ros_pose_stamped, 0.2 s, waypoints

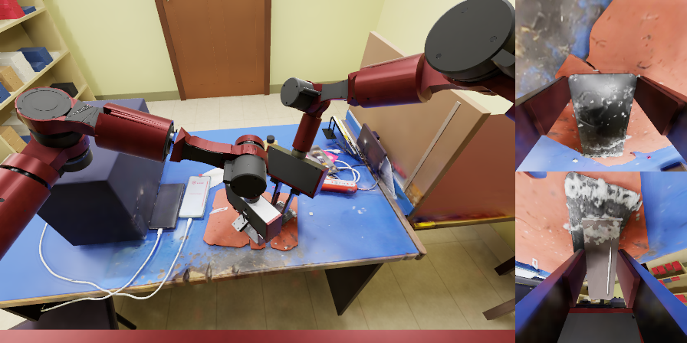R 495 -52 63, -39 29 -87, -60 -80 1, 31. L 442 21 21, -1 0 -100, 77 64 0, 67. Base. Camera 94 -1 605, 70 1 -71, 0 -100 -2
right_pose: {position: {x: 0.4950, y: -0.0517, z: 0.0633}, orientation: {x: -0.916, y: 0.310, z: 0.242, w: 0.078}}
right_gripper: {position: 0.0309}
left_pose: {position: {x: 0.4416, y: 0.0209, z: 0.0205}, orientation: {x: -0.425, y: -0.905, z: 0.000, w: 0.003}}
left_gripper: {position: 0.0667}
base: {forward: 0.0000, left: 0.0000, turn_left: 0.000}

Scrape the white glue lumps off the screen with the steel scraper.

right_pose: {position: {x: 0.4959, y: -0.0500, z: 0.0629}, orientation: {x: -0.916, y: 0.310, z: 0.242, w: 0.078}}
right_gripper: {position: 0.0000}
left_pose: {position: {x: 0.4416, y: 0.0210, z: 0.0206}, orientation: {x: -0.425, y: -0.905, z: -0.001, w: 0.003}}
left_gripper: {position: 0.0268}
base: {forward: -0.0001, left: -0.0001, turn_left: 0.000}
